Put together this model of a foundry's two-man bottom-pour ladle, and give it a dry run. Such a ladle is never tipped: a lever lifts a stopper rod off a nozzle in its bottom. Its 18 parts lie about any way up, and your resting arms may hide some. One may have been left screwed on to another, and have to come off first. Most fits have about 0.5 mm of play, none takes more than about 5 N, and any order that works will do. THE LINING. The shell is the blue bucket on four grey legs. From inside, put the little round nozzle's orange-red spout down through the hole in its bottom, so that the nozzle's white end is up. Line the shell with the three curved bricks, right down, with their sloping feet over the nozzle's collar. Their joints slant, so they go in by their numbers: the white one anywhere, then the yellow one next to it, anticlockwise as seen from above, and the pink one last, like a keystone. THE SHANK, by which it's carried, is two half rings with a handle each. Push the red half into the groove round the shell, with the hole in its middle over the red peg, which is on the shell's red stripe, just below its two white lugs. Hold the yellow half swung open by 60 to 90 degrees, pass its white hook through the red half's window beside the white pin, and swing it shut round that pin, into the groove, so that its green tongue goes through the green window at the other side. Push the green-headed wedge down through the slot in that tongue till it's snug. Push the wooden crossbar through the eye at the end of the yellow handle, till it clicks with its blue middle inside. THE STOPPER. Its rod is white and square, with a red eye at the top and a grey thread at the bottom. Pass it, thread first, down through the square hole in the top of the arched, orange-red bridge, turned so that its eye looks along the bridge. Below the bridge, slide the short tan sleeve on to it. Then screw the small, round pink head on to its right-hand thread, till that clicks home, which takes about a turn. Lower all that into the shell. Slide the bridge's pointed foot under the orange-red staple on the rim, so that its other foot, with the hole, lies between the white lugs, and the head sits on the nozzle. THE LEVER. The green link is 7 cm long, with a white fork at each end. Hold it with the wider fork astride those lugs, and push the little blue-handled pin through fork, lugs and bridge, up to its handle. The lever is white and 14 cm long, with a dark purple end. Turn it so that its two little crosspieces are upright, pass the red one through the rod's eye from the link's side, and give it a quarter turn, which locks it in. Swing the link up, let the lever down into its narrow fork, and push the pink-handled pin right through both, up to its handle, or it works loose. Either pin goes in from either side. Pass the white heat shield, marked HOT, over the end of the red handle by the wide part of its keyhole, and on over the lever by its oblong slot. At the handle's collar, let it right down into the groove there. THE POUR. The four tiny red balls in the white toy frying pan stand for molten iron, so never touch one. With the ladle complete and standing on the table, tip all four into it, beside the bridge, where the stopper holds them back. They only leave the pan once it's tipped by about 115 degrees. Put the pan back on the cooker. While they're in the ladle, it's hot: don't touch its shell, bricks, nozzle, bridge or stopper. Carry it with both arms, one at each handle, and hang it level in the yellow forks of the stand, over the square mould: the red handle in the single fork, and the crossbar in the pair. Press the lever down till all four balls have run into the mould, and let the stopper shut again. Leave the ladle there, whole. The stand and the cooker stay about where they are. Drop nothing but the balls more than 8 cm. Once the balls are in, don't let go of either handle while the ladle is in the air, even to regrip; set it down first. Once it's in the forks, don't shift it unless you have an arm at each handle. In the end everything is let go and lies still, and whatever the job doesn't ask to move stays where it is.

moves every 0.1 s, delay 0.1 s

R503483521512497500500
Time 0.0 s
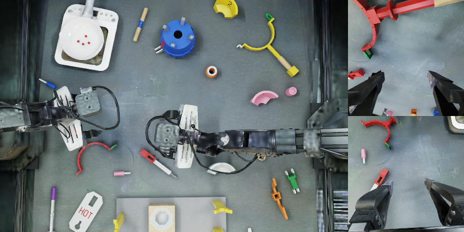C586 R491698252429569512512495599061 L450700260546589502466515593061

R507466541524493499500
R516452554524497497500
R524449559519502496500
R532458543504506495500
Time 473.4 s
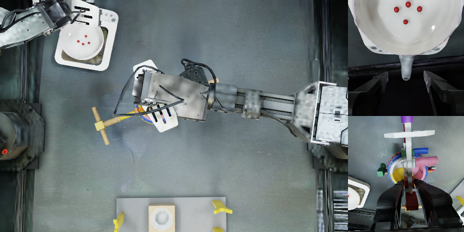C586 R489682269500600499544499410018 L442688331508587549401500516051

R499500495500473500490
R499499495500470500490
R498498494500469500490
R497499494500468500490
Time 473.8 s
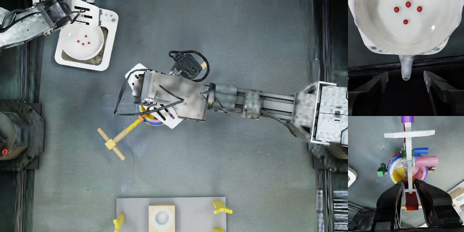C586 R490681268501600498569498428018 L442688331508587549401500516051

R496500494500468501490
R496502493501467501490
R496503492501467500490
R495503492501467500490
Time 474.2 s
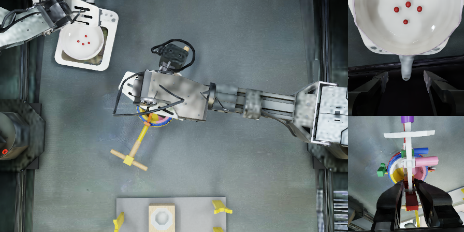C586 R491680267500600499594499465018 L442688331508587549401500516051

R495504492501467500490
R495506493500467499490
R495507493500467499490
R495508493500467499490
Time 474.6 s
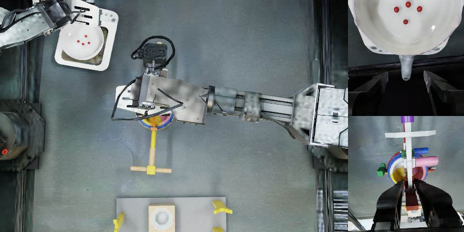C586 R490679266500600499600500500018 L442688331508587549401500516051

R494508493501467499490
R494508492501466499490
R494507492501466499490
R493507494500467499490
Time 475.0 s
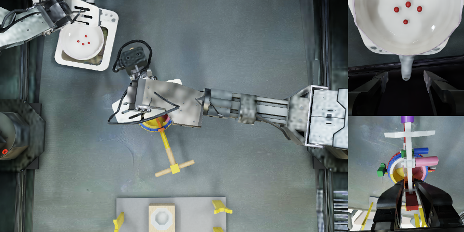C586 R490679264501600500589499545018 L442688331508587549401500516051

R493507496500467500490
R493508497500467500490
R493507497500467500490
R493508496500467499490
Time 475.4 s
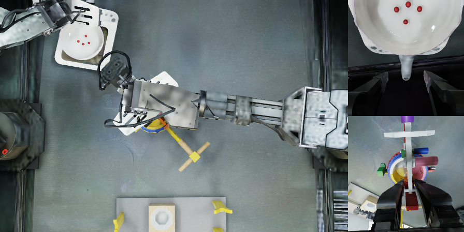C586 R489679264501600500568499573018 L442688331508587549401500516051

R492508496500467499490
R492507496500469499490
R492507496500470500490
R492507497501472500490
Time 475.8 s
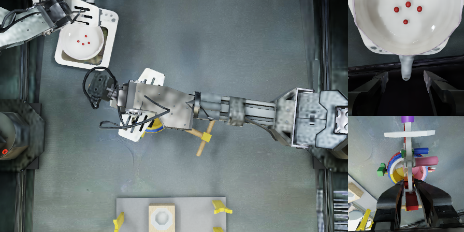C586 R487680265501600500531499595018 L442688331508587549401500516051

R492508496501473500490
R492507496500476500490
R492507496500478500490
R493507496500480499490
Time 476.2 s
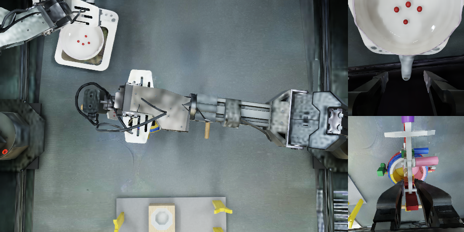C586 R486680265501600501502499600018 L442688331508587549401500516051

R493508495500481499490
R494512495500487499490
R495515496500492500490
R496517496500496500490
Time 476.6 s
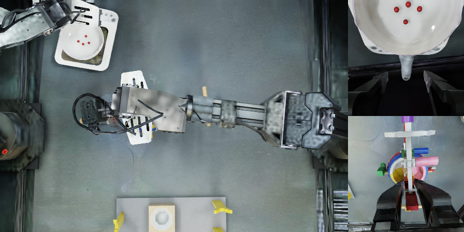C586 R484681265500600502486498599018 L442688331508587549401500516051

R498518496
R498514496
R498511496
R498508496
